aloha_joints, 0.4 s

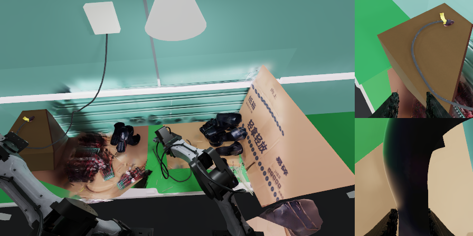R joints 39 130 90 -20 25 -35, 460 47 21, 62 -4 -78, 71 -39 59, 28. L joints 57 93 105 -48 1 -2, 250 612 351, 45 67 -59, 84 -54 3, 28. Camera -17 -23 865, 60 6 -80, 3 -100 -5
[0.990, 1.623, 1.832, -0.839, 0.011, -0.033, 0.29, 0.677, 2.267, 1.579, -0.347, 0.429, -0.608, 0.30]

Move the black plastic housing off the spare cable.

[0.990, 1.623, 1.832, -0.839, 0.011, -0.033, 0.30, 0.682, 2.247, 1.554, -0.327, 0.457, -0.622, 0.45]
